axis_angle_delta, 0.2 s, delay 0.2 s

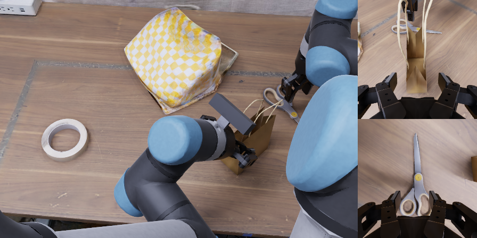R 649 -252 80, 0 0 -100, -55 84 0, 48. L 462 -85 135, 45 -46 -76, -71 -70 0, 68. Camera 54 16 847, 54 4 -84, 7 -100 0

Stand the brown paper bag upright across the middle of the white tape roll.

right position: 0.0 0.0 0.0; gripper: 4.8
left position: 0.9 -0.7 -1.6; gripper: 5.2
